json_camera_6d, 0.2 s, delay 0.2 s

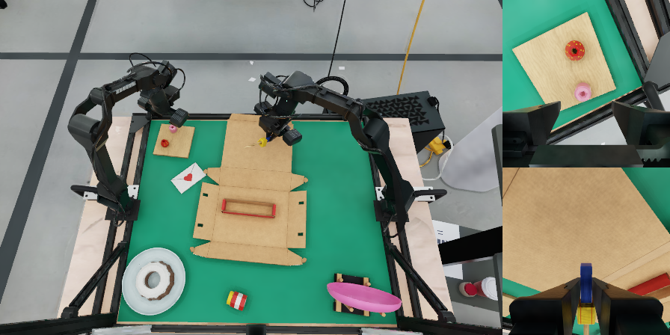R 66 -105 1029, -32 61 72, 63 71 -33, 11. L -312 -176 1103, 1 40 92, -86 -46 21, 69. Camera 1012, -1 -40 -91
{"right": {"position": [0.066, -0.105, 1.029], "rotation": [0.711, -0.350, 0.610, 0.628, 0.707, -0.326], "gripper": 0.011}, "left": {"position": [-0.312, -0.176, 1.103], "rotation": [-0.508, 0.789, -0.344, -0.861, -0.463, 0.209], "gripper": 0.069}}

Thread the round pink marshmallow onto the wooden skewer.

{"right": {"position": [0.066, -0.105, 1.029], "rotation": [0.711, -0.350, 0.610, 0.627, 0.707, -0.326], "gripper": 0.000}, "left": {"position": [-0.313, -0.173, 1.111], "rotation": [-0.504, 0.791, -0.347, -0.864, -0.459, 0.207], "gripper": 0.069}}
